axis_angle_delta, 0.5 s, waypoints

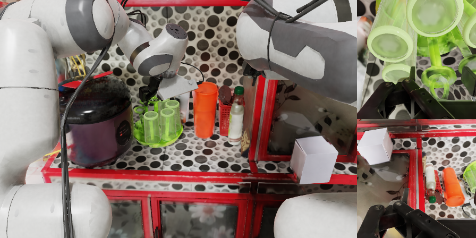R 354 -177 407, 49 0 -87, 2 100 2, 87. L 723 155 148, 36 30 -88, -61 79 2, 64. Camera -308 -6 738, 84 6 -54, 5 -100 -2

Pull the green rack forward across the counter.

left position: 0.0 -0.1 -0.1; rotation: -0.60 -0.65 -0.46 0.9; gripper: 2.0
